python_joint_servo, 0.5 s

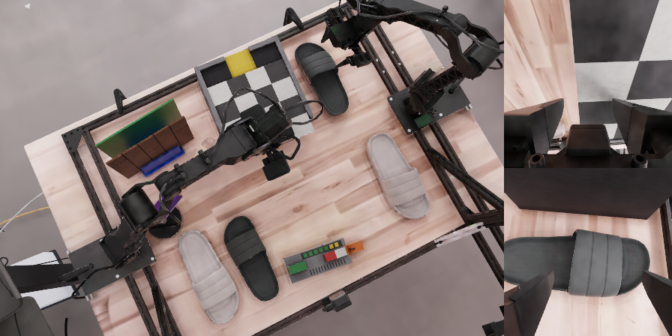R joints -71 83 51 -46 -31 -69, 229 -288 115, 0 54 -84, 100 1 0, 79. L joints 9 116 97 -47 2 13, 69 -22 141, 2 -42 -91, 100 -7 6, 54. Camera -164 170 1386, 16 -9 -98, -45 -89 1
right.servo_j([-1.244, 1.448, 0.888, -0.803, -0.539, -1.197])
right.gripper.move(0.079)
left.servo_j([0.154, 2.029, 1.698, -0.815, 0.041, 0.225])
left.gripper.move(0.054)

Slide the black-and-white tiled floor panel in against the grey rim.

right.gripper.move(0.080)
left.servo_j([0.229, 2.070, 1.745, -0.814, 0.065, 0.302])
